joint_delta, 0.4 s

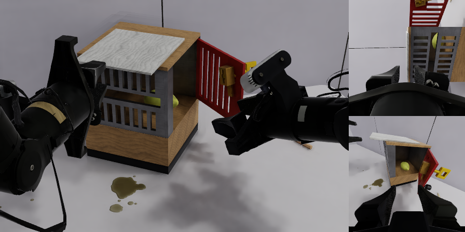R joints 7 106 -24 -18 -60 -8, 378 -193 117, 86 37 -36, 45 -88 15, 53. L joints -38 117 -47 0 -66 -89, 411 0 196, 80 -60 -2, -1 1 -100, 26. Camera -233 103 509, 82 -27 -50, -32 -95 0

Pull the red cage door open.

R461553428458522609501 L500500500500500500501
